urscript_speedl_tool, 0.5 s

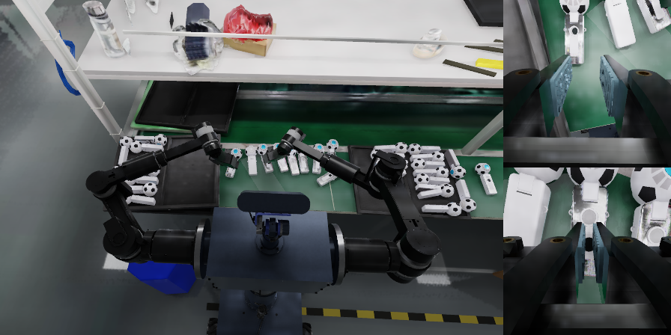R 79 1250 770, -13 91 40, 95 0 32, 7. L -108 1123 666, 9 93 37, 97 0 -26, 26. Camera 1321, -1 86 50, 100 1 0

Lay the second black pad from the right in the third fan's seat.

speedl(in_tool([0.021, 0.002, 0.017, 0.00, 0.00, 0.00]), a=5) # right
rq_move(240) # right
speedl(in_tool([0.000, 0.000, 0.000, 0.00, 0.00, 0.00]), a=5) # left
rq_move(168) # left
